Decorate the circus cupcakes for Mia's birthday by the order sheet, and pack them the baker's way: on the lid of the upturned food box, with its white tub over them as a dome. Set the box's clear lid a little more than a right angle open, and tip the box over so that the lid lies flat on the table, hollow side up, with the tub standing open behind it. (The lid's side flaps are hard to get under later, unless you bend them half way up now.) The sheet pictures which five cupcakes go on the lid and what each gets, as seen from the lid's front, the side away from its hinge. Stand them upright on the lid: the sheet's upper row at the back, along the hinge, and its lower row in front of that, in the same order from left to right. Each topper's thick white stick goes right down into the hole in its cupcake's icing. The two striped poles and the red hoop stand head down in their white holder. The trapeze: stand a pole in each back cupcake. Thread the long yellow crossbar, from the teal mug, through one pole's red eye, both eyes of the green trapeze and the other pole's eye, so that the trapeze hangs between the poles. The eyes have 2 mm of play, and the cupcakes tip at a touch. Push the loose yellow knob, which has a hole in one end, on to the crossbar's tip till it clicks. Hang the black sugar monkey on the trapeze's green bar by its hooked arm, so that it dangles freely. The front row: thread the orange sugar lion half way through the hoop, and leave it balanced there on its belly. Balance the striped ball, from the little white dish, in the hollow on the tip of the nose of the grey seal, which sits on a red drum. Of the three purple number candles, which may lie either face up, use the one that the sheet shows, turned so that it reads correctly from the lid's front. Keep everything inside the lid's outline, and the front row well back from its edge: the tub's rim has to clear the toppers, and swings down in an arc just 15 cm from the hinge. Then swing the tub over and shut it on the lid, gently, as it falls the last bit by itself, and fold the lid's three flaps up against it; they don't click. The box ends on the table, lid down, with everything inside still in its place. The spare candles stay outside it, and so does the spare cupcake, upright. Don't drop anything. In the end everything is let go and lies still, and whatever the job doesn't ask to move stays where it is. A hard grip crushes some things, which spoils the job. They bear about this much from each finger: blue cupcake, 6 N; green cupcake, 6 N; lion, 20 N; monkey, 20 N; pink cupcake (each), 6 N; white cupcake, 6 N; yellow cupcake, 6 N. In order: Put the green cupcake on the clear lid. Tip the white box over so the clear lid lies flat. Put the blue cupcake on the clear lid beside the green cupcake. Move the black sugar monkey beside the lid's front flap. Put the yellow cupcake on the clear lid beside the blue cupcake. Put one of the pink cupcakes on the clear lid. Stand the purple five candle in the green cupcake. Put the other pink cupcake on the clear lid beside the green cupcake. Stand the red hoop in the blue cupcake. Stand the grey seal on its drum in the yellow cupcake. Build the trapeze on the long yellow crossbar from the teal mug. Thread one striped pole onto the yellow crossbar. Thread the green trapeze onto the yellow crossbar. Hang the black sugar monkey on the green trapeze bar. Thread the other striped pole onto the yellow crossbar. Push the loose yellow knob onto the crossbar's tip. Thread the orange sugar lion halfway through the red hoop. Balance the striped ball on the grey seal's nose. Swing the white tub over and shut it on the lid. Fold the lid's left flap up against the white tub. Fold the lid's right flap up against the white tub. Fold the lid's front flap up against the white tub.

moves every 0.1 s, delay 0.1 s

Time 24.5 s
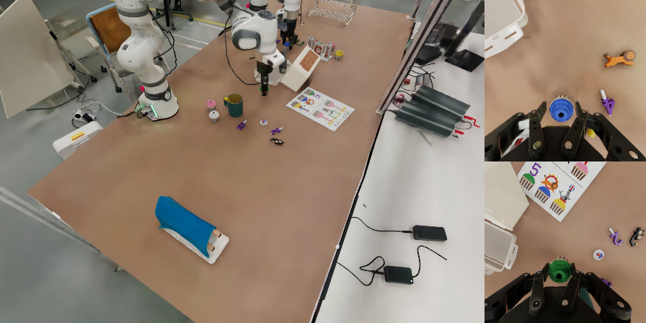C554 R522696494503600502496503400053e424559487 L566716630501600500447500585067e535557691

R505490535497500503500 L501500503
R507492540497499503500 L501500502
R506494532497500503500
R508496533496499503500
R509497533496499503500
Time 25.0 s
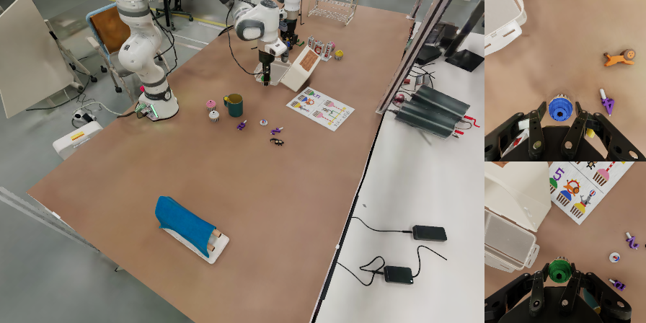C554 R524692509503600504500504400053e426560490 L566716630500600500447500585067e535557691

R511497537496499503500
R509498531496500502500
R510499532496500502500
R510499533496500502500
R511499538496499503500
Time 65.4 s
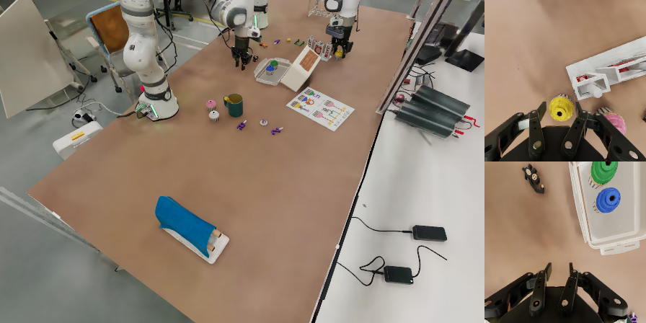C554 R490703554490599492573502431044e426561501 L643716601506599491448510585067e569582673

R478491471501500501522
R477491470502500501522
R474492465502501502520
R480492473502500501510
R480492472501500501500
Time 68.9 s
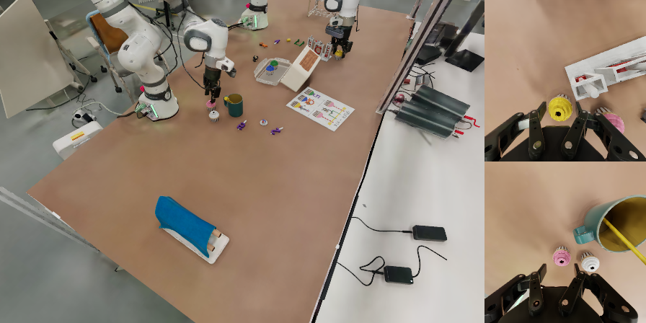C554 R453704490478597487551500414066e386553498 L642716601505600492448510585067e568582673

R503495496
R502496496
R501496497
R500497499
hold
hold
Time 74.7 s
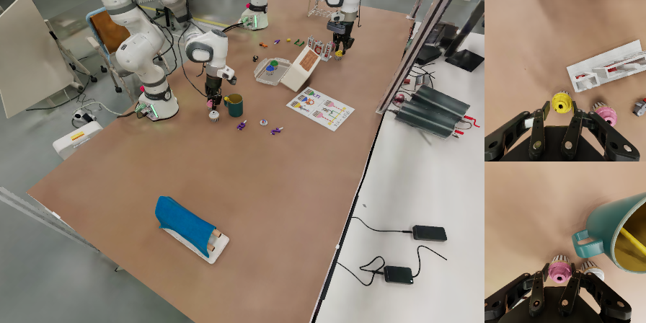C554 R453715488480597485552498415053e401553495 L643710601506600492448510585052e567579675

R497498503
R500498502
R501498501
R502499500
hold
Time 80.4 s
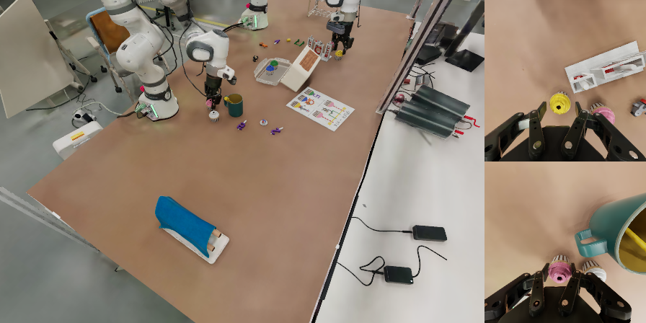C554 R453714489478597487553501415053e401553495 L642711602504600493448509585066e567579675

L504515496
L505516496502500501500
L506517494
L507514493
L507512493
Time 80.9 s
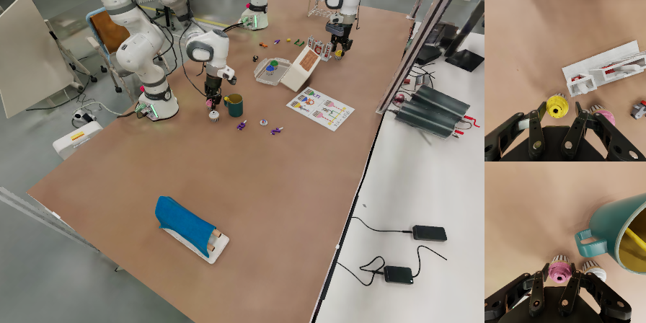C554 R453714489478597487553501415053e401553495 L641713602503600494448507585067e568580674

L506511494
L506509494
L506506494
L504504495
L502501497
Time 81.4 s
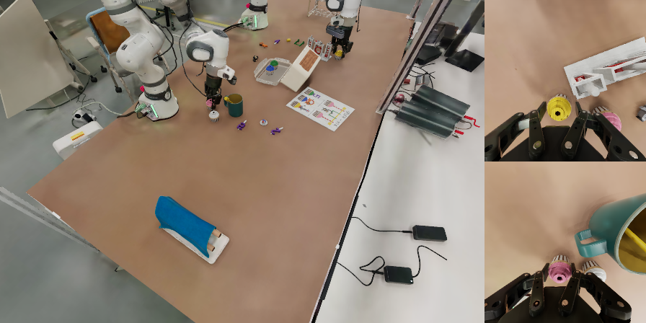C554 R453714489478597487553501415053e401553495 L642716601503600495448506585067e569582673

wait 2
L499498501
L499499501
L499499502
L499499502
L499499502
L499499502
L499499502
L499499502
L498499502503500502500
L498499503506500504500
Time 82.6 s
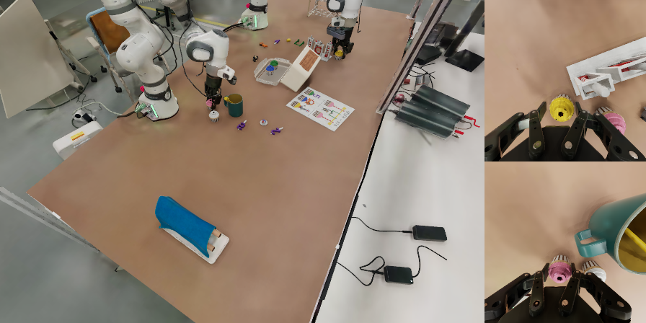C554 R453714489478597487553501415053e401553495 L643717601503600495448506585067e569583672

L499498501505500503500
L503498498503500501500
L504501497
L504503498
L504504498
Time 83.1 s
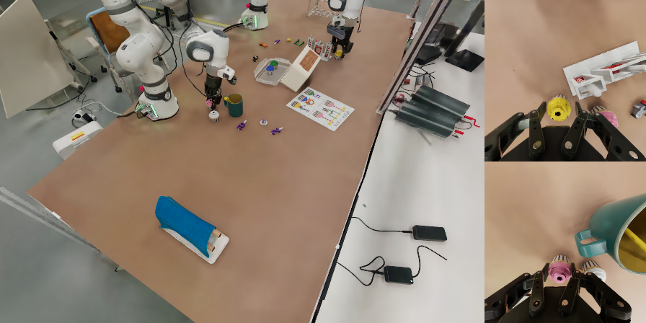C554 R453714489478597487553501415053e401553495 L641715602500600499448500585067e569583672

L504504498
L504503498
L503503498
L502502498
hold
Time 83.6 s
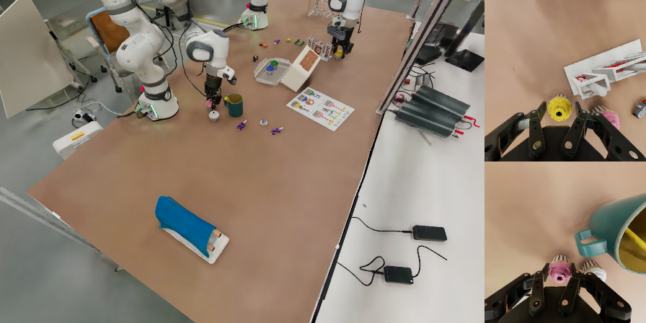C554 R453714489478597487553501415053e401553495 L642716601500600500448500585067e570584671

hold
hold
hold
hold
L499499501500500500486
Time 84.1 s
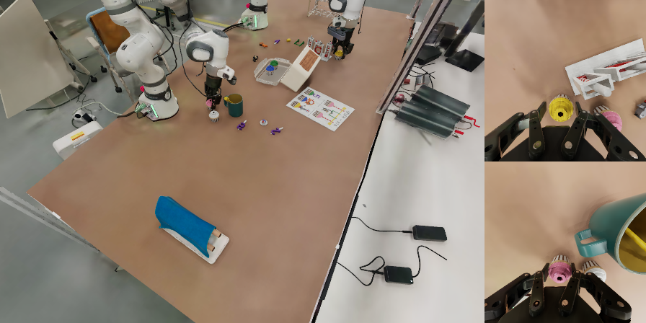C554 R453714489478597487553501415053e401553495 L643717601500600500448500585067e570585671

L499499501500500500486
L499499501500500500490
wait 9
L499493501
L499487501
L499487501
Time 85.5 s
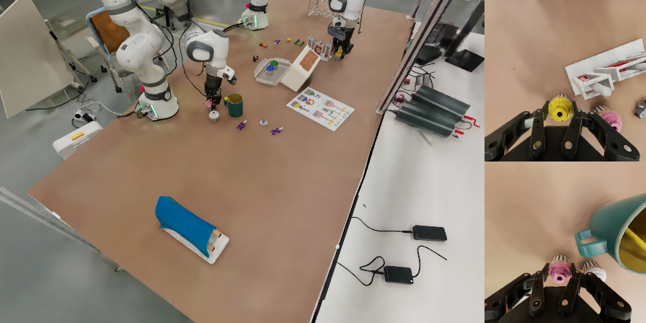C554 R453714489478597487553501415053e401553495 L643716601500600500448500585052e570585671

L499489501
L499493501
L499496501
L498498501
L499499501
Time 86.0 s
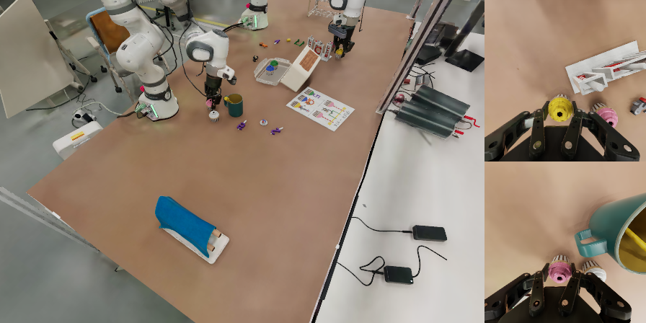C554 R453714489478597487553501415053e401553495 L643714601500600500448500585052e569583672

hold
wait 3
L500493500
L500485500
L500486500
L500489500
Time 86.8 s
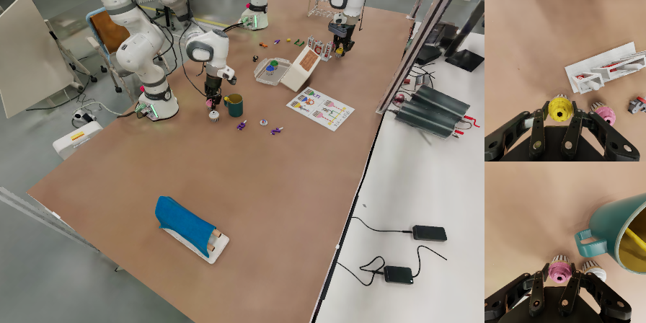C554 R453714489478597487553501415053e401553495 L643712601500600500448500585052e569582672

L499495500
hold
L499502500
hold
hold
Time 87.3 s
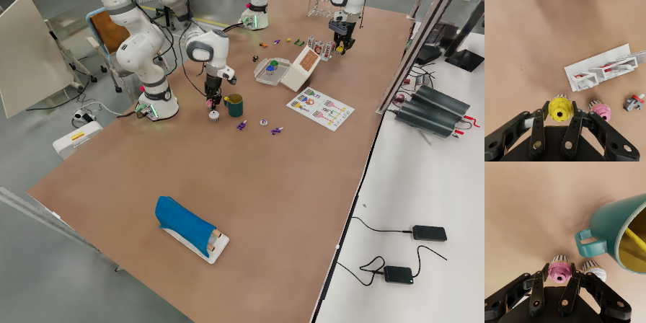C554 R453714489478597487553501415053e401553495 L642710601500600500448500585052e568581673

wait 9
L499481498
L496462497
L487441494
L479426493
L469420491
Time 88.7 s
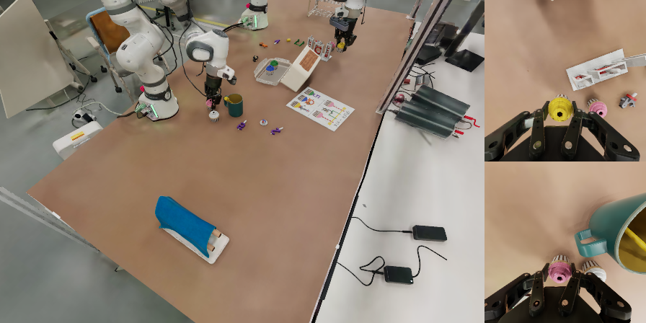C554 R453714489478597487553501415053e401553495 L641701599500600499448501585052e565578675

L463421490
L454429488
L448436487
L442444485
L439450484
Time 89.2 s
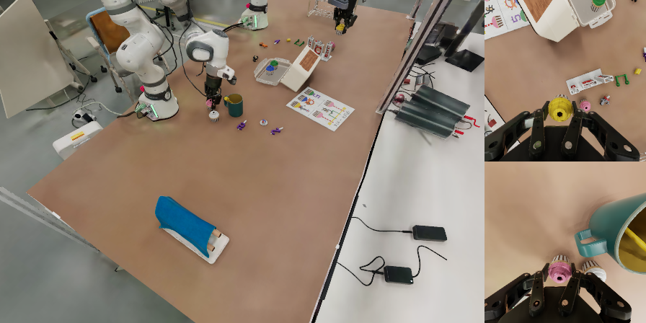C554 R453714489478597487553501415053e401553495 L629672592500600499447501585052e555567682

L442461485
L447470487
L452477489
L465486494
L465489493
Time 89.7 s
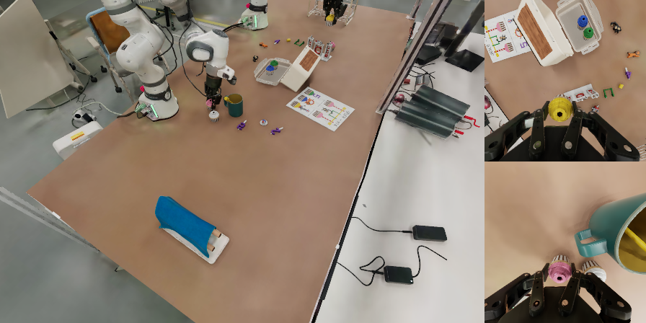C554 R453714489478597487553501415053e401553495 L610658585501600499448501585052e546562685

L463490491
L457489488
L463490491
L461492490
L459494489
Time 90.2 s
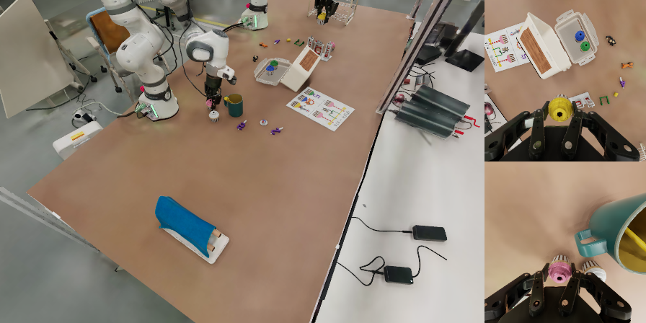C554 R453714489478597487553501415053e401553495 L597653579500600499447501585052e542560685

L455496488
L462497490
L461500490
L460502489
L456504488
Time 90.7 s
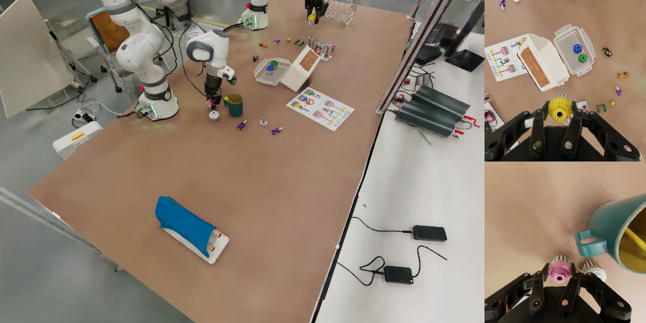C554 R453714489478597487553501415053e401553495 L583652574501600499447501585052e539560685

L463504490
L463507489
L462510487
L459513484
L466513485
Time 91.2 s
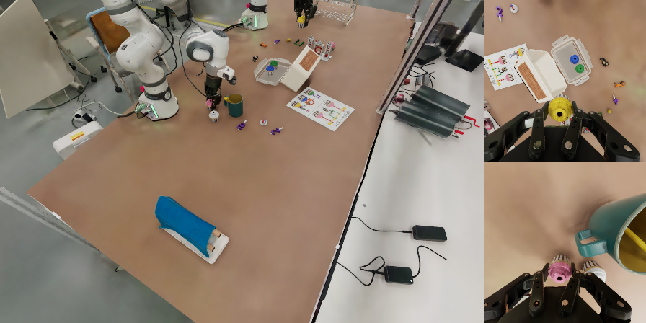C554 R453714489478597487553501415053e401553495 L569653569501600500447500585052e537560683

L465518483
L466522481
L463526478499501500500
L469523481
L468526480
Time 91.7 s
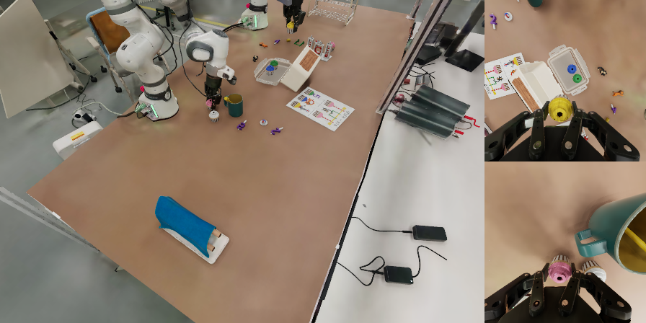C554 R453714489478597487553501415053e401553495 L556658565501600501448499585052e535561680

L468528480
L465531478
L471527481
L472531482
L473534482
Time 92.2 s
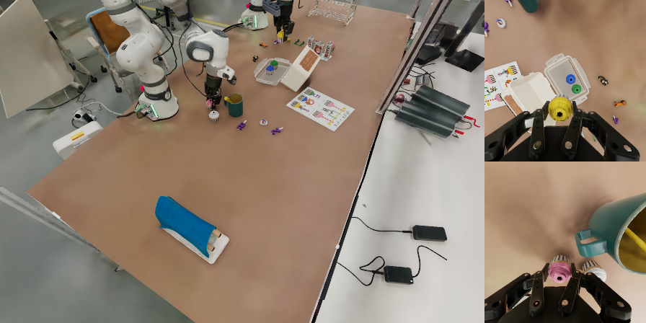C554 R453714489478597487553501415053e401553495 L545667560501600502448499585052e534564675

L472539480
L476534483
L477537484
L478539484
L478542483
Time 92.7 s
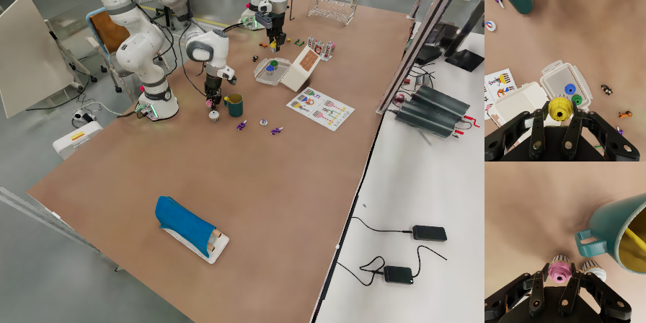C554 R453714489478597487553501415053e401553495 L536678557501600502448499585052e534568669

L480537485
L483535486
L487531487
L489527487
L491524488
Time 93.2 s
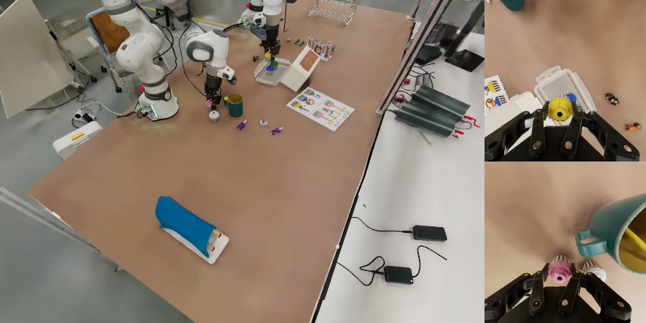C554 R453714489478597487553501415053e401553495 L531690554501600502448499585052e534572663

L492521489
L493518489
L494516490
L494515490
L494515490
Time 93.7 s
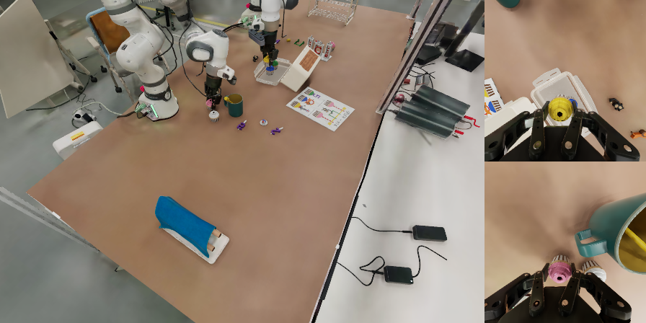C554 R453714489478597487553501415053e401553495 L529696554501600502448499585052e534575661

L494515490
L495513490
L496510491
L497508491
L498506492
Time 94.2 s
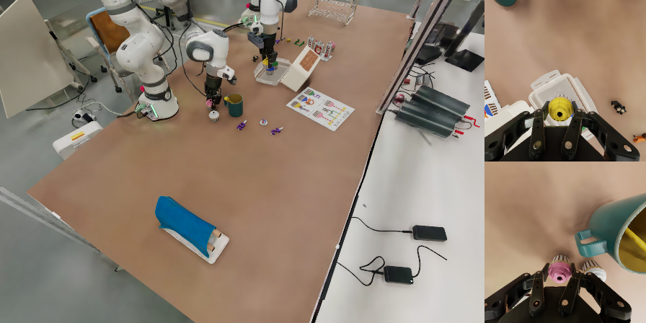C554 R453714489478597487553501415053e401553495 L528698553501600502448499585052e534576659

L498505492
L498506493
L498506494
L499505496
L500503497
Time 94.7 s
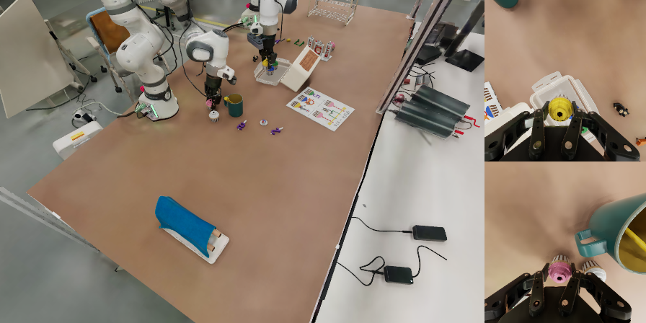C554 R453714489478597487553501415053e401553495 L527700551501600501448500586052e534577658

L500500499
hold
L500498501
L500498501
L500499502
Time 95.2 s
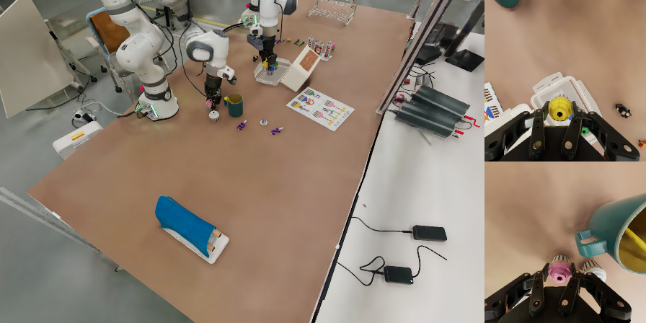C554 R453714489478597487553501415053e401553495 L527700551501600500448500586052e533578657

L500499502
L499499502
L499499502
L499499502
L499499502
L499511502
L499520503
L498528503
L499527502
L499526500
L500522499
L501518499
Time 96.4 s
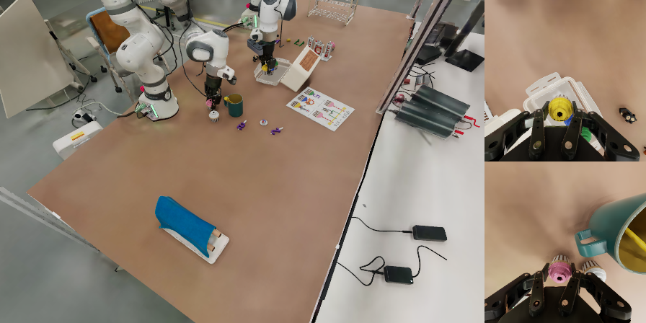C554 R453714489478597487553501415053e401553495 L527707552500600501448499585052e534580655

L501516498
L501514498
L501513498
L502513498
L502514498
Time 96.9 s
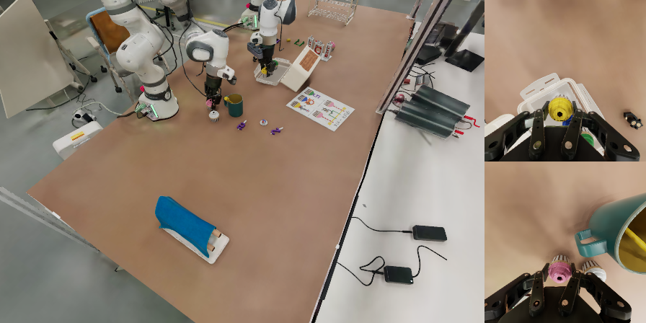C554 R453714489478597487553501415053e401553495 L526712552499600501448498585052e534582654

L502511498
L502508498
L502506497
L503504497
L503504497499501498508
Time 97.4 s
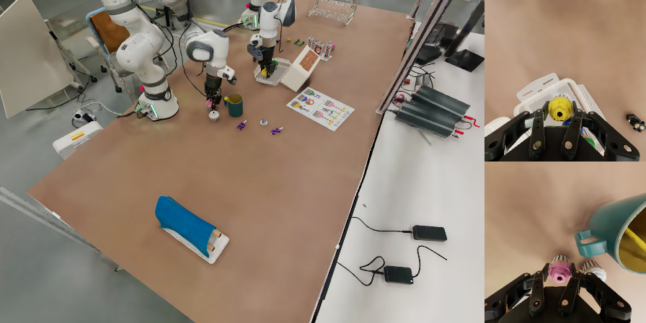C554 R453714489478597487553501415053e401553495 L526714552499600501448499585052e534583653

L502504498499501499508
L501503498499501499505
L500503499
hold
hold
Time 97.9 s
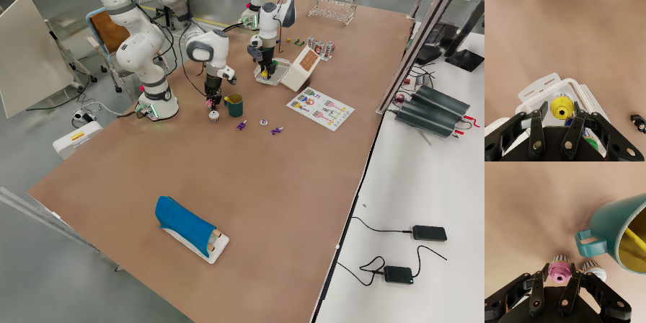C554 R453714489478597487553501415053e400553495 L527715551501600500449500586061e534584653

hold
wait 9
R500486500 L500485501
R500471500 L500471501
R510452507 L505453504
R521437515 L509439510
